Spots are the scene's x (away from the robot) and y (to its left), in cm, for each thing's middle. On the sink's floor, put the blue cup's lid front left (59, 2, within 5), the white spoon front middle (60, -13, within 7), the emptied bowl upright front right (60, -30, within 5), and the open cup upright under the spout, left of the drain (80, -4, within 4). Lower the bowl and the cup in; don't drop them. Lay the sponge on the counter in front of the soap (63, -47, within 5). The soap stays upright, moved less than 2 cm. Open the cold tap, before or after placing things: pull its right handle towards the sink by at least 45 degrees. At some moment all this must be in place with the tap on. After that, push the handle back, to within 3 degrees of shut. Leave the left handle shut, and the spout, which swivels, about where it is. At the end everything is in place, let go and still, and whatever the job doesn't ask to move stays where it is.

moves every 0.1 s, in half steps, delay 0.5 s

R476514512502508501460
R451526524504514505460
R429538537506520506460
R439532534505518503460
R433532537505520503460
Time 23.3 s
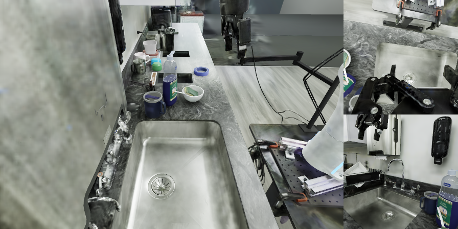C538 R552557390519598491512489401088e656485369

R427532540504522505465
R416534544506526506474
R435524533504520505483
R430526533504520505492
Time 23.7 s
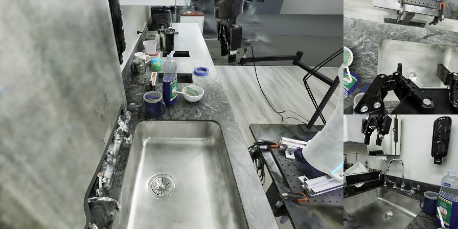C538 R547561392516598492508491401063e652485369

R425528535503522506500
R416532539505526507500
R433526533503520504500
R429530535503520504500
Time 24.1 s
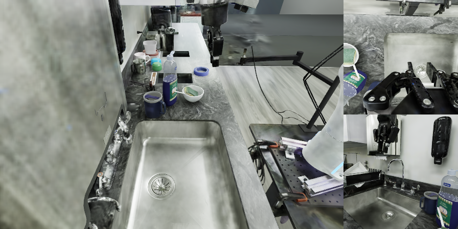C538 R538567398514599494499494400027e644485370

R424532537503522506500
R414534543505526507500
R432526534504520505500
R429528535502522505500
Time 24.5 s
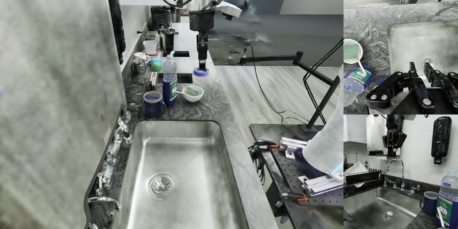C538 R529571402511599496489497401023e636486370

R424532537503522506500
R414536543503526508500
R431528536502520505500
R429530537502520505500
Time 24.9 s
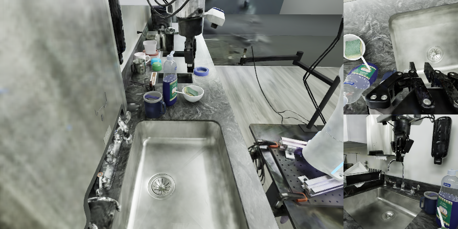C538 R519576407508600498480499402023e627489371

R423532539503522506500
R414536543503526508500
R430528533502520505500
R429532537502520505500
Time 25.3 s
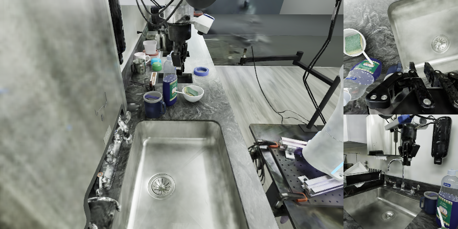C538 R510581412505600499471500404023e619492373

R422534540503522508500
R417534542503524508500
R429530537503520506500
R435528533502518505500
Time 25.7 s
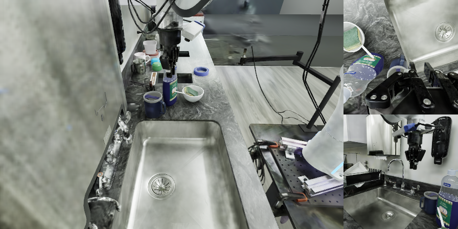C538 R501586416502600500462501408023e611496374

R441522530502516505500
R447518528502514505500
R453516525502514505500
R459514521502512505500
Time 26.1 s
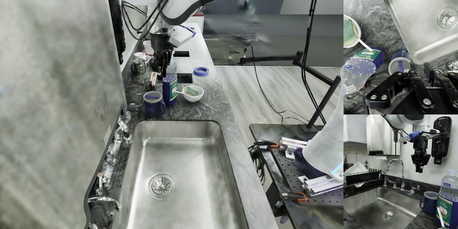C538 R492591421499600501453501412023e603502376

R464512517500510504500
R468510517500510504500
R469508515501508503500
R471508516501508503500
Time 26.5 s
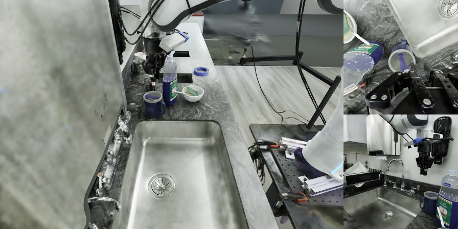C538 R485595424497600503447501415023e597507377

R472508515501508503500
R478506511499508502500
R484504509499506502500
R489502508
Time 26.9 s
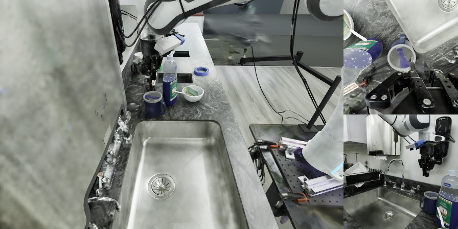C538 R482597426496600503444501417023e594510378

R493500505
R494500503
R494500503
R495500504
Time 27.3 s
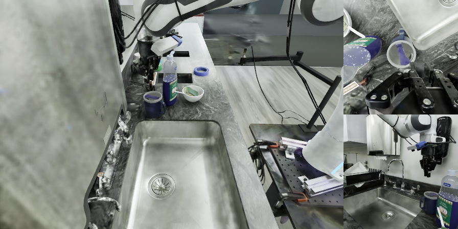C538 R479598428495600504442501418023e592512378

R498502504
hold
hold
hold
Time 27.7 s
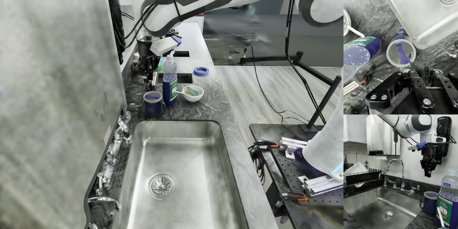C538 R478598428495600504442501419023e592513379

hold
R504498497
R504498497
R504498497
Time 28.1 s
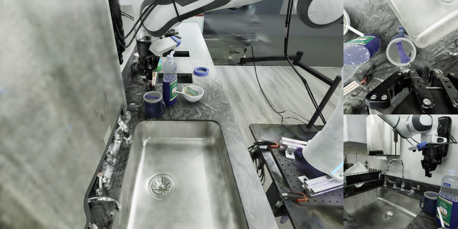C538 R478598429494600504441500419023e591514379

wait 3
R499528497500492500500
R497558496500486500500
R496574495500482500500
R493588496501478503500
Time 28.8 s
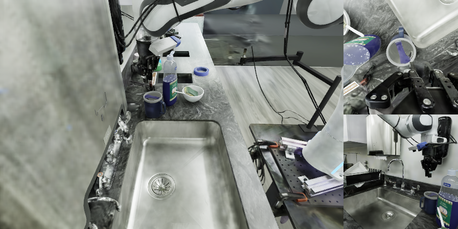C538 R478598428495600504441500419023e591514379

R490588497500476504500
R491580500500478504500
R493564501499480506500
R493550501499484506500
R493540501499486506500
R494532499501488507500
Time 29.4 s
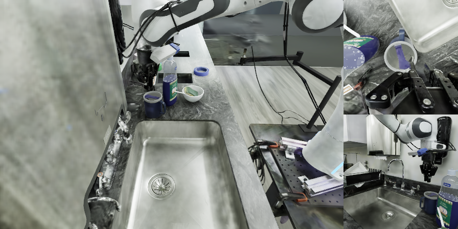C538 R478607428497600504446501416023e589516379

R494530499501490507500
R494528499500492504500
R496524500500494504500
R493524501500494504500
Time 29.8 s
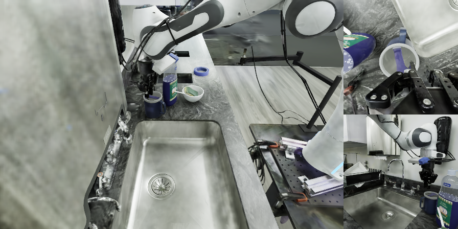C538 R477617428497600503452501412023e587519380

R493524501501494507500
R493522501501494507500
R493518501499494506500
R496512500499494506500
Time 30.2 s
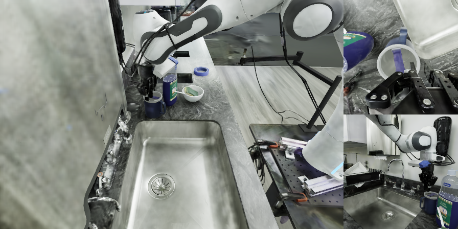C538 R477621428497600503454501411023e586521380

R496508500499494506500
R495506502500494504500
R496506500500494504500
R496506500500496504500
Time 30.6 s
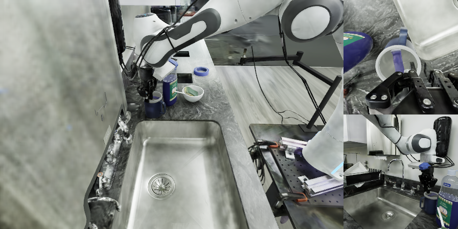C538 R477623428497600503454501411023e585522380

R498504499
hold
R504502497
R505502498
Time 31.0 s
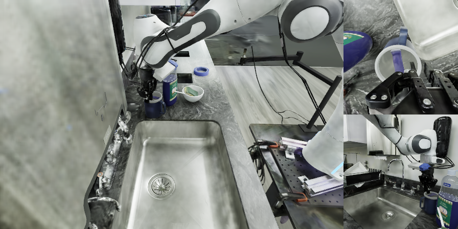C538 R477624428496600503455501411023e585522381

R505502498
R505502498
R505502498
R505502498
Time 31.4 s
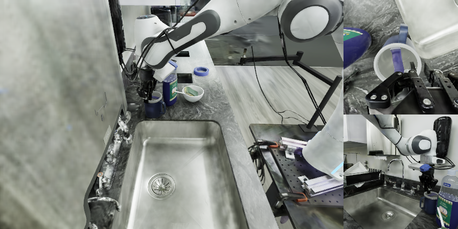C538 R476624428494600503456500410023e585522381

R505506498
R505508498
R505508498
R504508497
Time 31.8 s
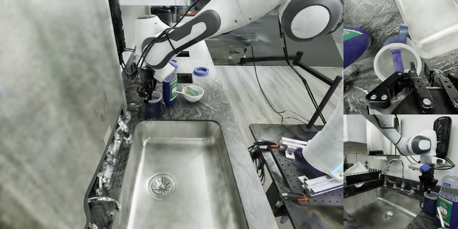C538 R476624428493600503456500410023e586522381

R504508497
R504508497
R504508497
R504508497
R504508497
R504508497
R504508497
R504508497
R504508497
R504508497
R504508497
R504506497499500497476
R504502497499500497476
R504502497499500497478
R503504495501500498487
R504494497501500498492
R504486497501500498492
R504474497501500498492
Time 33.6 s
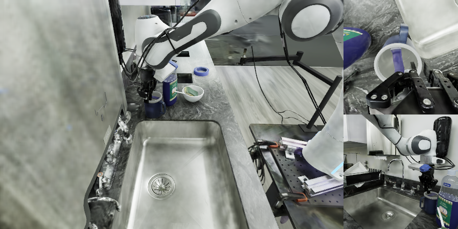C538 R476624428493600503456500410017e586521381

R502460496
R501438498
R501414498
R500420500
R499434502
R498454504
R497468505
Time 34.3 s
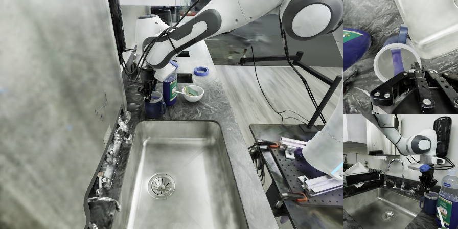C538 R476624428493600503456499410007e586521381

R496474507
R496474507
R496474507
R496478507
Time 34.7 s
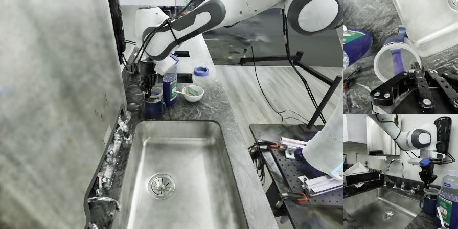C538 R477617427493600501456498410007e588518381

R496486507
R498496504
hold
R500506500
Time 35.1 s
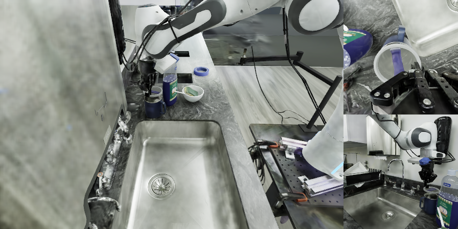C538 R477615427493600501456498410007e588518381

R499506502
R499506502
R499506502
R499506502
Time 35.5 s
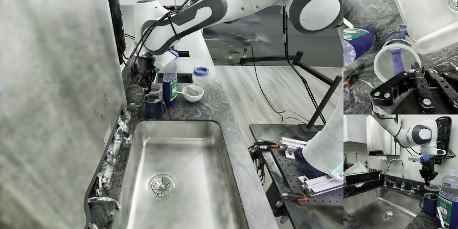C538 R476612428494600503457500410007e589517380

R499504502
hold
hold
hold
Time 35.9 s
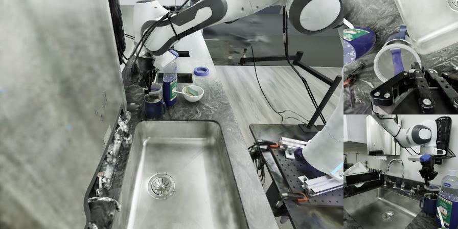C538 R476612428494600503456500410007e588517380

hold
R511502474497510501492
R527504449497518501492
R541504422496526500492
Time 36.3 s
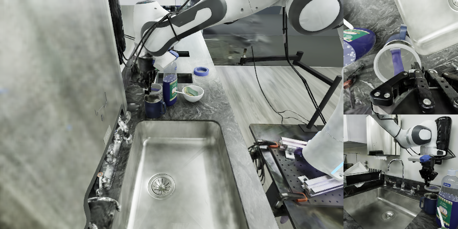C538 R477613428494600503456500410007e588517380

R542500429496520500492
R549494424495522502492
R555494425495526502492
R564496418494530503492
R556496432495522504492
R556500428495522504492
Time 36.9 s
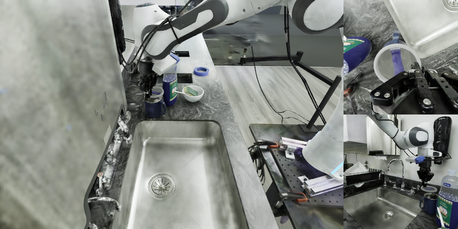C538 R478615422496600503448500414007e589516378

R558506424494522503492
R562512417494524503492
R552508432495520504492
R551512430495520504492
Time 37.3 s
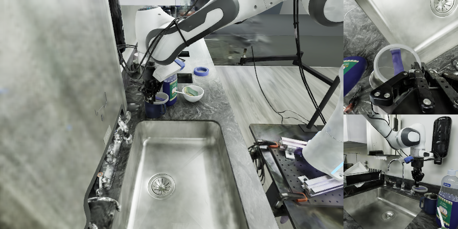C538 R483616411497600502438500421007e593511373

R551516425495522504492
R555520418494524503492
R546514434494518503492
R545516431495520502492
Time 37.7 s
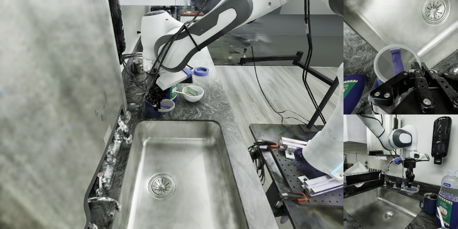C538 R489618401498600500430499429007e597506369

R545520429494526503492
R547526419494530503492
R540518433494524503492
R542520429494522503492
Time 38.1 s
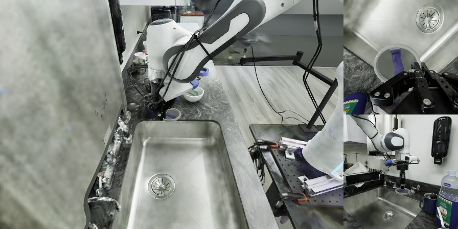C538 R494622391498600500423499436007e600503366

R542522429492524503492
R545528420492528503492
R539520435492522503492
R538522432494522503492
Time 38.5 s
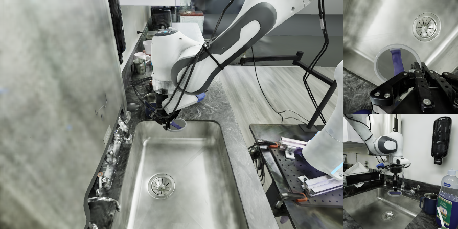C538 R499626381499600500416499445007e602502363

R538526427491524504492
R542532420491526504492
R535524433492520503492
R535526433494520503492
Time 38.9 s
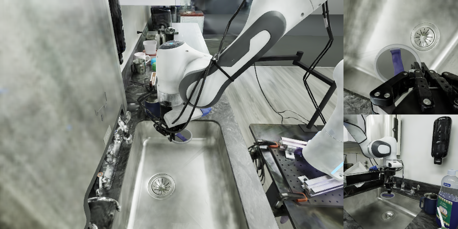C538 R504631372501600499411500455007e603501359

R535530430494522503492
R537538422492526503492
R532532435493520501492
R530536434495520502492
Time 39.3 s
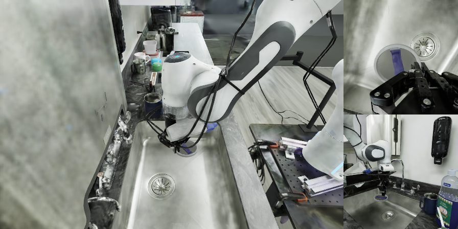C538 R508637362501600497406500465007e603501356

R529538432495522502492
R533544425495526502492
R528536438495520502492
R528540438495522502492
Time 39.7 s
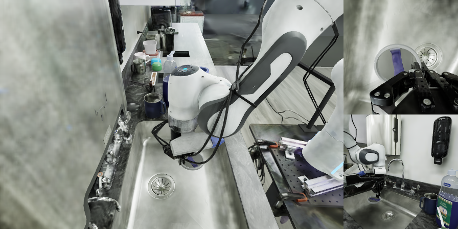C538 R513642352501600496403500474007e603502353

R526544437495524502492
R530550430493528501492
R525540443495522502492
R523552449495518502492
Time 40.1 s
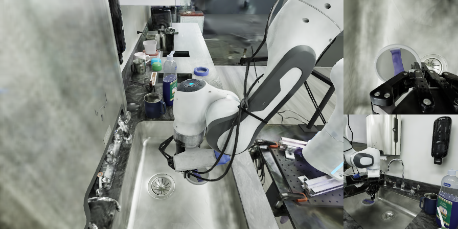C538 R517647343501600495401500483007e602503349

R518562453496514503492
R518572453496514503492
R512584461496510503492
R503584468496508503492
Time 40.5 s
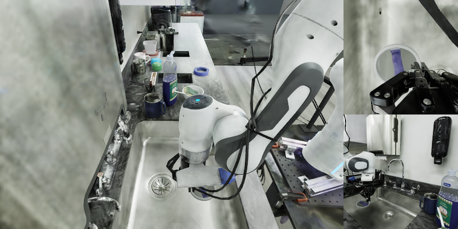C538 R520654333502600493400501494007e601506345

R496578478496506503492
R491566482496504503492
R489548487496504503492
R488538489495504504492
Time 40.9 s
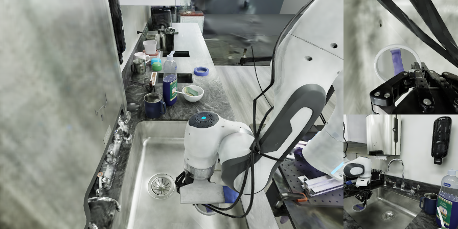C538 R524662326501600492400501499007e598510341

R489530492495504504492
R490526493494502503492
R492524494495502502492
R492516494495502502492
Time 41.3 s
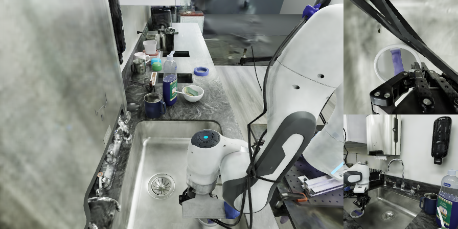C538 R525674323502600493400502501007e593517337

R493514496495502502492
R494516494494502503492
R496518495494502503492
R495516497494502503492
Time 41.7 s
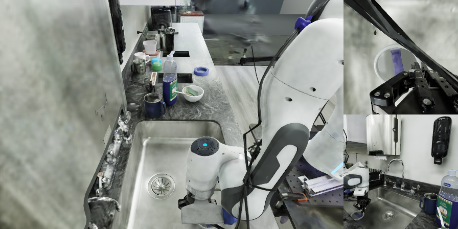C538 R525678322501600493400501501007e590521336

R495512497
R495506497
R495504497
R495504497
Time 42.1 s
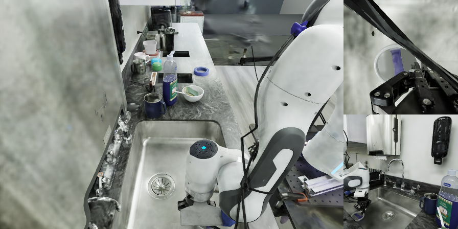C538 R525681322501600493400501502007e589523336

R495504497
R496504498
R498504499
R500504500
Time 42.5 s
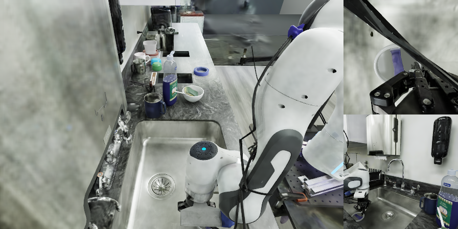C538 R525682322501600493400501502007e588524336

R500504500
R500504500
R502504501
R502504501
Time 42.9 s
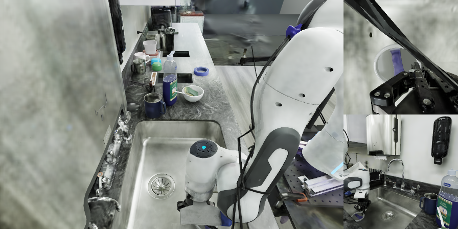C538 R524682322500600491400500502007e588524337

R502504501
R502504501
R502504501
R502502501501500498516
R502498501501500498516
R502468505501500498516
R500432509500500500508
R503396533502500501500
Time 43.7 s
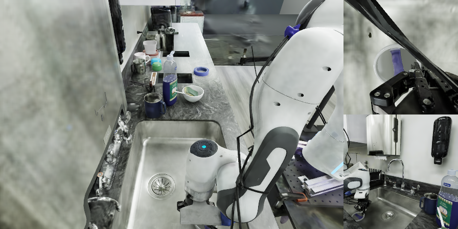C538 R524682322500600490400500502007e587524338

R512370558502502501500
R532378580503504499500
R547394590504504497500
R556414595504504497500
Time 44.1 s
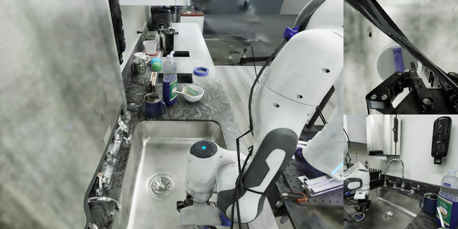C538 R524683322500600490400500502023e588524338

R553436571503504495500
R550442572502504496500
R546442576501504498500
R543440586502504501500
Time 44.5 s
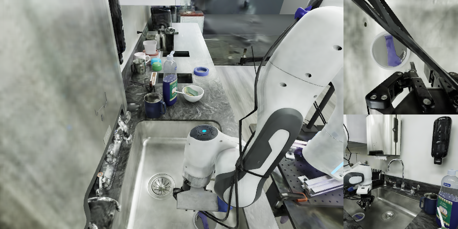C538 R520671330495600492400496504023e592517340

R537444571
R537442571502504501500
R538442574501504503500
R538440581501506503500
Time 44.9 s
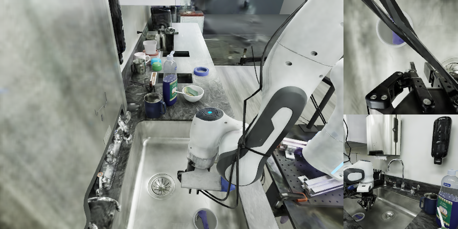C538 R524665341495600494400495507023e596510345

R537446567
R538444570499504502500
R537442571501504503500
R538440581501504503500
